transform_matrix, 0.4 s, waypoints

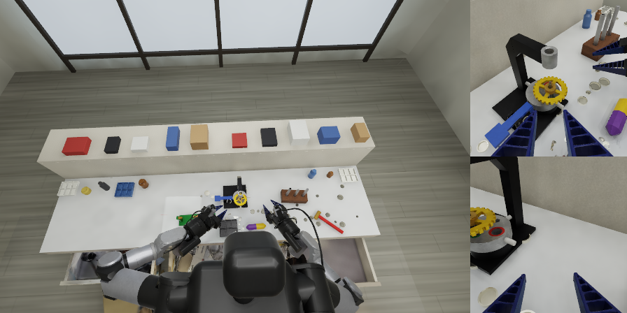R 408 -182 83, 85 44 -29, 48 -88 7, 51. L 361 65 187, 61 -70 -38, -76 -65 0, 30. Camera 31 19 1317, 49 -2 -87, -5 -100 0
right matrix: 0.225 0.477 0.850 0.408 0.200 -0.876 0.439 -0.182 0.954 0.071 -0.292 0.083; gripper: 0.051
left matrix: 0.243 -0.757 0.606 0.361 -0.288 -0.653 -0.701 0.065 0.926 -0.004 -0.377 0.187; gripper: 0.030

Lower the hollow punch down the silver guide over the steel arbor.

right matrix: 0.196 0.424 0.884 0.411 0.160 -0.903 0.398 -0.231 0.967 0.063 -0.245 0.076; gripper: 0.037
left matrix: 0.241 -0.757 0.607 0.361 -0.288 -0.653 -0.700 0.065 0.927 -0.006 -0.376 0.186
